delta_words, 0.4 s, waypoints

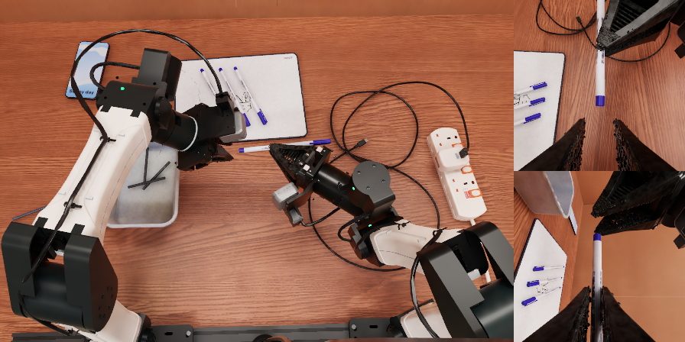R 34 731 315, -82 5 57, -2 -100 7, 8. L -55 726 315, 64 77 4, 8 -1 -100, 24. Camera 905, 0 93 35, 100 0 0

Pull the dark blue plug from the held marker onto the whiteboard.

R tipaway 0 close 6 L right 17 down 1 away 1 cw 1 tipright 1 open 1
